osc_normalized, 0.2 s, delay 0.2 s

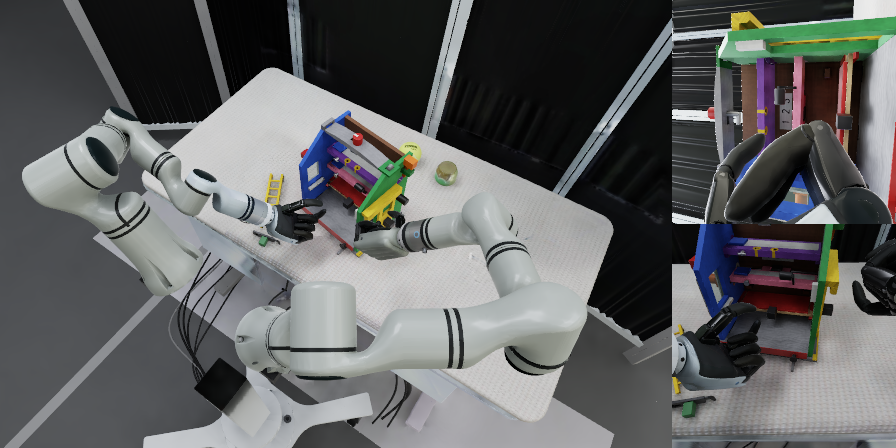R 360 -125 198, 86 27 -43, -50 42 -76, 28, tips -16 96 110, -32 121 134, -29 87 77, -41 86 60, -60 81 54. L 349 35 125, 90 -37 24, 24 -5 -97, 34, tips 18 92 115, 42 119 139, 36 84 80, 48 85 63, 64 81 53. Camera -136 -338 976, 46 31 -83, 57 -82 0

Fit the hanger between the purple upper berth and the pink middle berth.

[0.006, -0.006, -0.092, -0.047, -0.105, 0.054, 0.32, 0.000, 0.000, 0.000, 0.000, 0.000, 0.000, 0.000, 0.000, 0.000, 0.000, 0.000, 0.000, 0.000, 0.000, 0.000, -0.034, 0.027, -0.013, -0.100, 0.048, 0.049, 0.36, 0.000, 0.000, 0.000, 0.000, 0.000, 0.000, 0.000, 0.000, 0.000, 0.000, 0.000, 0.000, 0.000, 0.000, 0.000]
